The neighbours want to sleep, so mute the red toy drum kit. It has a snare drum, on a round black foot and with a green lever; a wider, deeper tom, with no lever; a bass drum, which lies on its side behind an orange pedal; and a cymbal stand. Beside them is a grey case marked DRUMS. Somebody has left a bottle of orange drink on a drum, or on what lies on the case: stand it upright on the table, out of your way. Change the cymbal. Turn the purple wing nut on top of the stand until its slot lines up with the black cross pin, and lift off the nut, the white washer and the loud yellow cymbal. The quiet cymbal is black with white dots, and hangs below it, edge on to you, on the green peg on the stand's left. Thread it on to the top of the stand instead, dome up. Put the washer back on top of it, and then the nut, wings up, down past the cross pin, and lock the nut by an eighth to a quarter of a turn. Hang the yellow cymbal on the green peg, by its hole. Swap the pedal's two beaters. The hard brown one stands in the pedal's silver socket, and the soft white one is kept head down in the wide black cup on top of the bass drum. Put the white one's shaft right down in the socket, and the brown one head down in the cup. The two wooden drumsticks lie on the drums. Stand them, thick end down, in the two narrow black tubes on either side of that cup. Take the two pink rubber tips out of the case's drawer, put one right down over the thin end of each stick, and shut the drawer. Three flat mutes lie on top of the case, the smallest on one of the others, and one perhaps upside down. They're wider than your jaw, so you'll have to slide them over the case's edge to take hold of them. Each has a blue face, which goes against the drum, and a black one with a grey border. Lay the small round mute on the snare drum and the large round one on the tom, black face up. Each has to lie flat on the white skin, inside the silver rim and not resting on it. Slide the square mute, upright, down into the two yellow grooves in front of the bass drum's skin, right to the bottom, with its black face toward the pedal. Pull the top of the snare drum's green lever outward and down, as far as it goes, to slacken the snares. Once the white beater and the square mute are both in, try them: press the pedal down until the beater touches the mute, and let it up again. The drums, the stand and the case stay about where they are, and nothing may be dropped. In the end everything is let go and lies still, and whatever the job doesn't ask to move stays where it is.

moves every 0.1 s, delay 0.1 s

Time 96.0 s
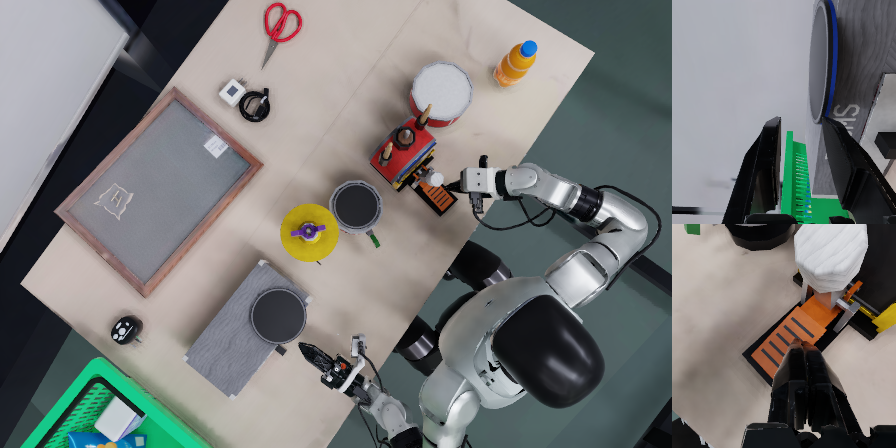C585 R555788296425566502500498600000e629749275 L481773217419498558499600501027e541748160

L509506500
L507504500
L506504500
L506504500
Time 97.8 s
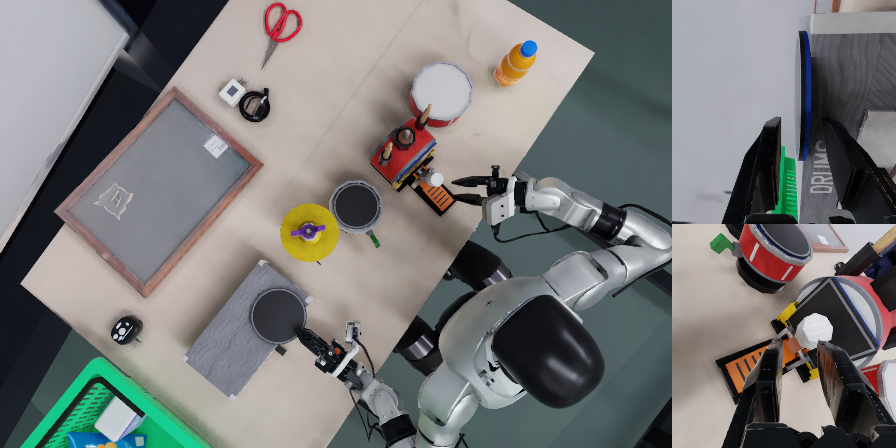C585 R555770293409540515485437576026e637744266 L478777224421500562500600501027e536754164

R472465482549483511500 L498500500499500500472
R469470480548484510500 L498500500499500501472
R465476480548484511500 L499500499500500500485
R463481481547485511500e472527516 L499501499500500500495
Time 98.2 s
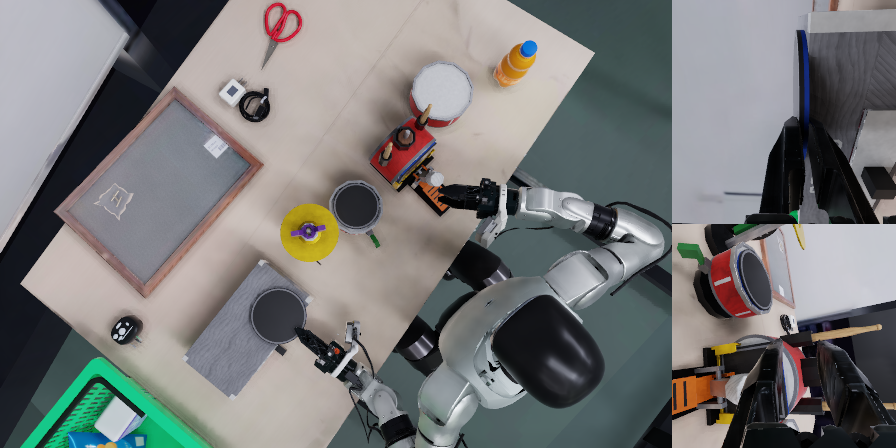C585 R545757288402516513488403522026e634748269 L478777224421501562500600500006e536753164

R467491485539488509500e472526513 L499500500500500500495
R473498489531491507500 L499500500500500501495
R485504493517494503500 L503490498501501500495
R494505496507497501500 L507481496501502500495
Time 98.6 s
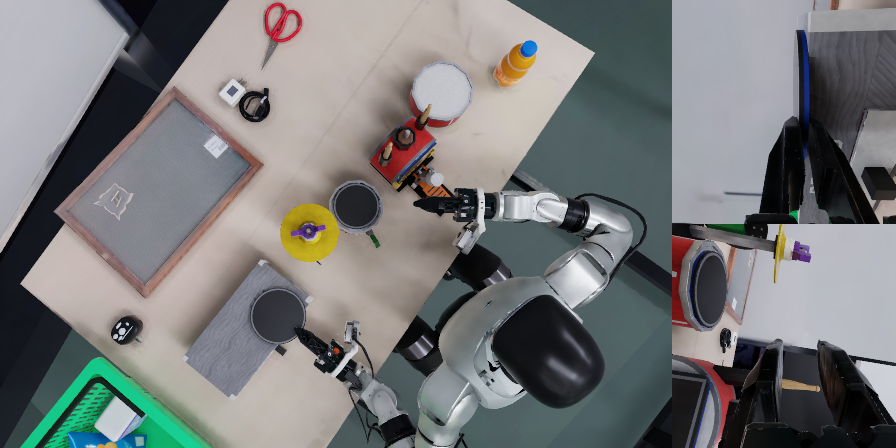C585 R533752284400499502500403476026e625755274 L478777224422501562500600500006e536753163

R499504498 L526465506512515504495
R499501498 L542454517522527508495
R499501498 L553455530523535510495
L556460536520535511495
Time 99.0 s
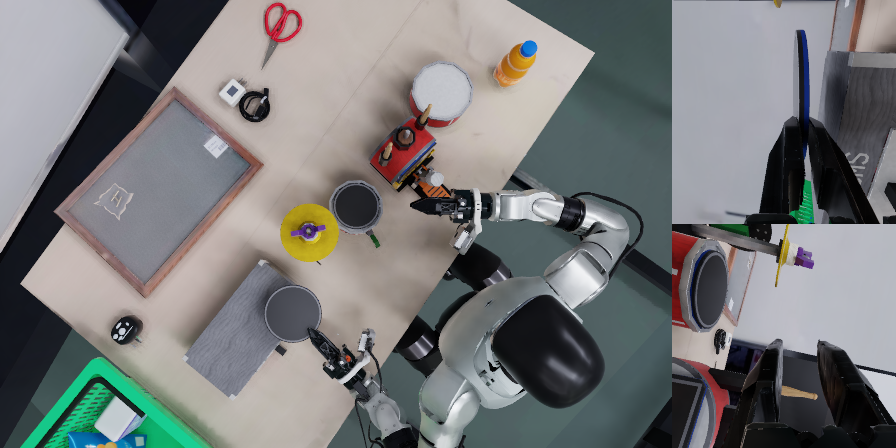C585 R533753283400499500501404472026e624756275 L487767226435489575497599512006e536747160

L555468543513534512495
L555475548509533512495
L549481554504530510495e481523519
L544488558500527507495
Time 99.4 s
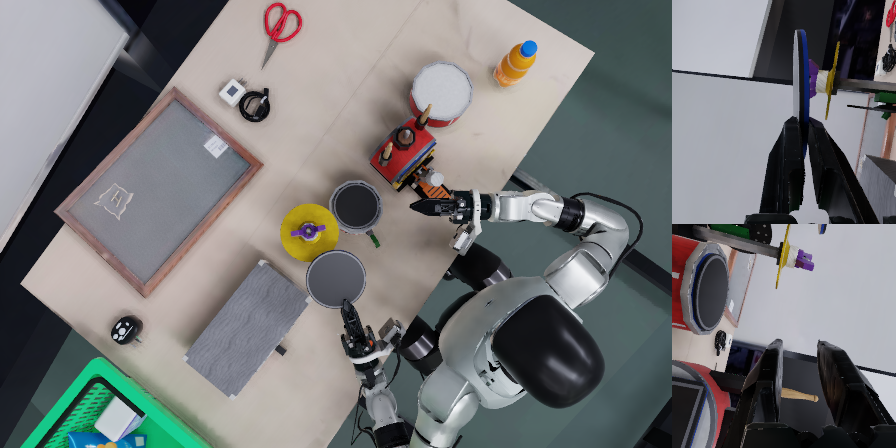C585 R532753283400499500501404473026e624756275 L504756243473469591491595530006e529748163

L533495562497522502495
L524501565494518498495
L510508555493510494495
L501511544493505492495
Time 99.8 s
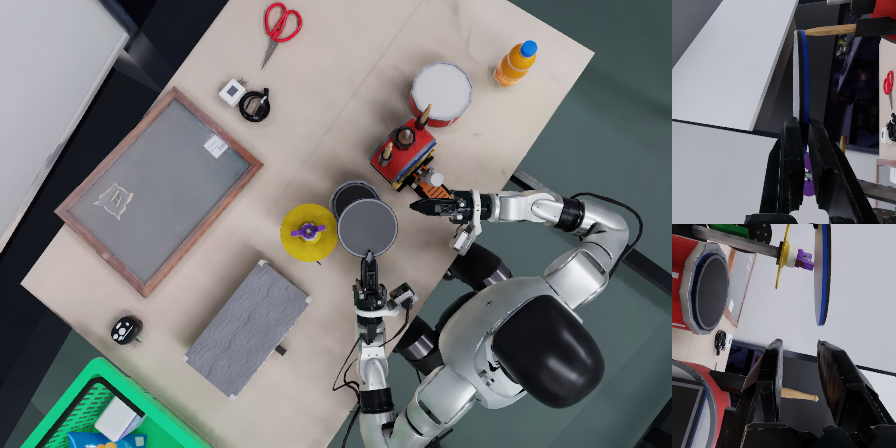C585 R532753283400499500501404473026e624756275 L513753265498470595493595530006e521759175

L499509524496502494495
L500504511498502497495
L502500502
L502496501
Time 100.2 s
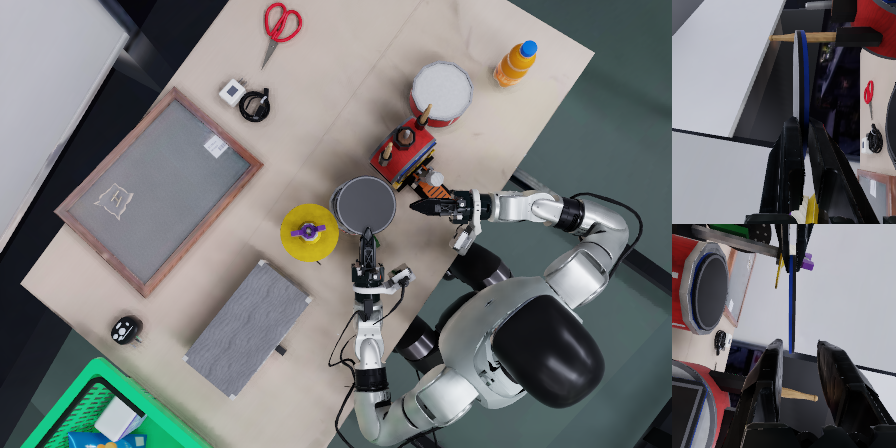C585 R532753283400499500501404473026e624756275 L513756274499476597499597524006e519763183

L502495501
L503495501
L502495501
L502497501
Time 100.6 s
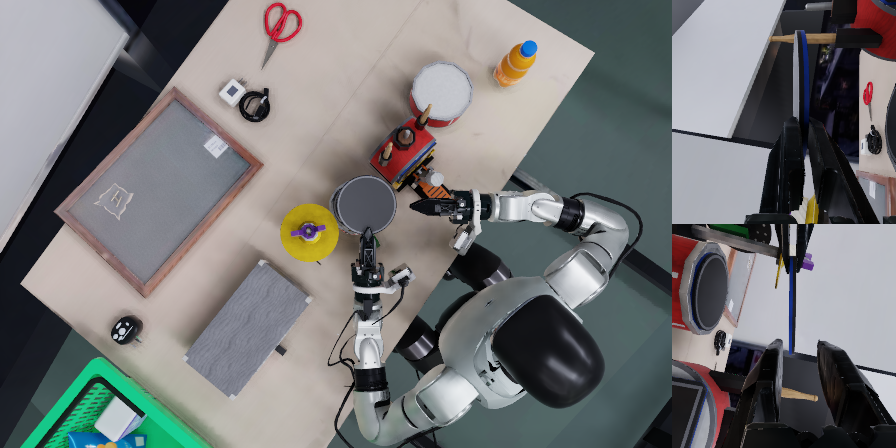C585 R532753283400499500501404473026e624756275 L513756274499476597499597524006e518763183

L501497500
hold
hold
hold
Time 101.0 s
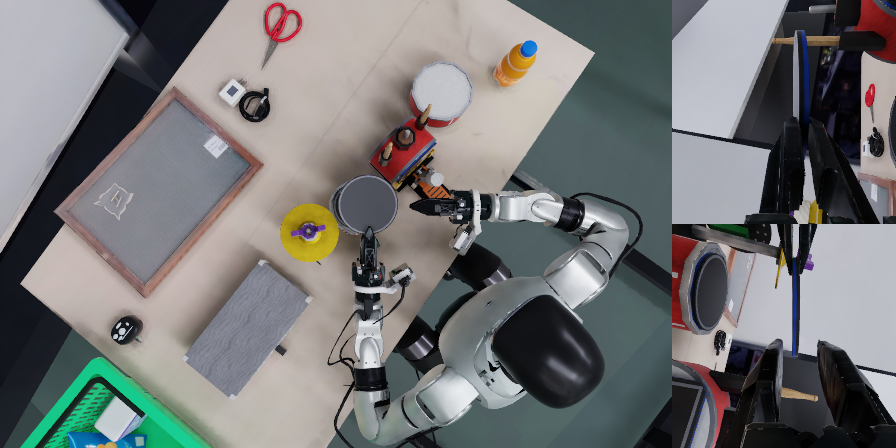C585 R532753283400499500501404473026e623756275 L513755274500475597500597525006e518763184

hold
R492500502
R485501504499501501500
R480503505
R480506504
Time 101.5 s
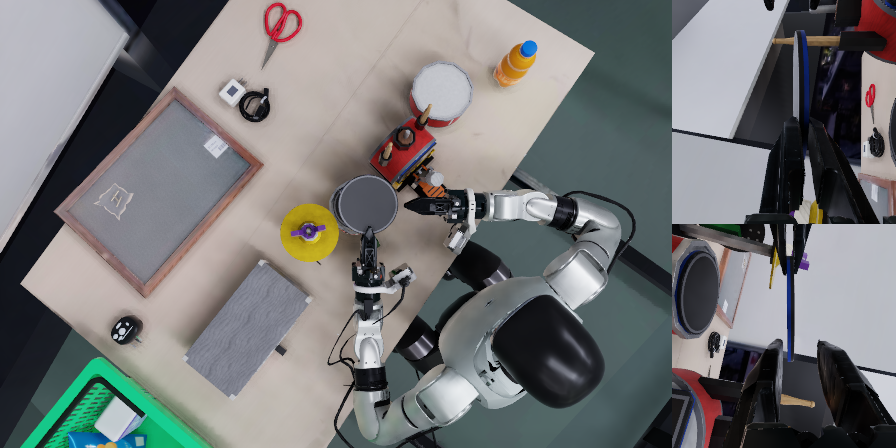C585 R529752283400497500503404473026e620758276 L513755274500475597500597525006e518763184

R480505503
R482505502
R489505502
R496504501
